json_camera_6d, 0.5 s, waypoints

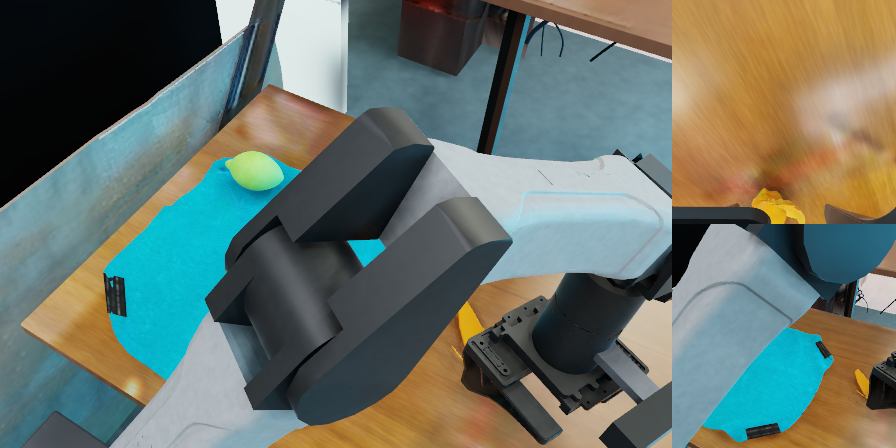R 157 133 640, -12 69 72, -84 32 -45, 74. Camera 610, 0 -63 -77
{"arm": {"position": [0.157, 0.133, 0.640], "rotation": [0.536, 0.653, -0.535, -0.836, 0.321, -0.446], "gripper": 0.074}}

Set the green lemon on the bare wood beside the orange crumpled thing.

{"arm": {"position": [0.003, -0.021, 0.694], "rotation": [0.818, 0.393, -0.421, -0.569, 0.665, -0.484], "gripper": 0.074}}
